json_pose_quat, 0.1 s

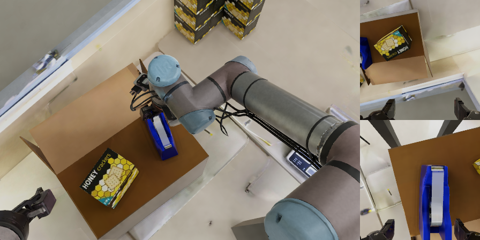R 504 -66 521, 2 2 -100, 13 99 3, 88. L 375 317 859, 51 -3 -86, 5 100 0, 88. Camera 167 73 1574, 27 -15 -95, -49 -87 0
{"right": {"position": [0.504, -0.066, 0.521], "rotation": [0.008, 0.066, 0.998, 0.013], "gripper": 0.088}, "left": {"position": [0.375, 0.317, 0.859], "rotation": [0.264, 0.024, 0.964, -0.007], "gripper": 0.088}}

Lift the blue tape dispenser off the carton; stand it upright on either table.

{"right": {"position": [0.494, -0.039, 0.493], "rotation": [0.000, 0.066, 0.998, -0.001]}}
